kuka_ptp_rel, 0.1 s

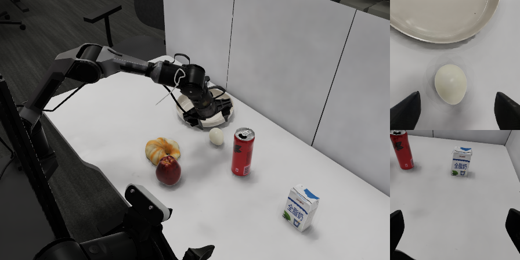R joints 3 -3 -26 2 59 -7, 112 -302 247, 88 5 -48, 9 -99 6, 100. L joints -39 132 -113 26 60 -109, 463 42 96, 44 11 -89, 80 -50 33, 70. Camera -78 -580 764, 46 61 -65, 80 -60 0

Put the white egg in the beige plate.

L: PTP_REL {A1 -0.28, A2 0.68, A3 -1.07, A4 0.35, A5 1.27, A6 -0.16}
L: GRIP(69.6)
